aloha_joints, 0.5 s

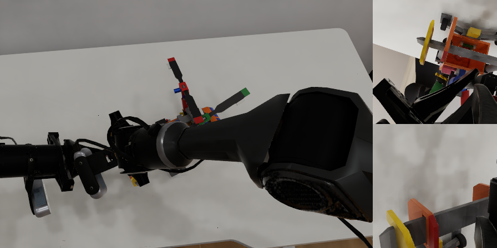R joints 58 141 -94 -45 27 -17, 337 111 108, 46 18 -87, 81 30 50, 13. L joints 9 133 -48 -89 59 -26, 316 168 120, 19 -85 -49, 89 36 -28, 11. Camera 19 24 718, 51 -6 -86, -11 -99 0
[0.156, 2.321, -0.844, -1.552, 1.036, -0.461, 0.11, 1.008, 2.458, -1.635, -0.778, 0.479, -0.290, 0.13]

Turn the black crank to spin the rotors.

[0.159, 2.327, -0.866, -1.550, 1.029, -0.467, 0.00, 1.015, 2.457, -1.630, -0.786, 0.479, -0.276, 0.03]
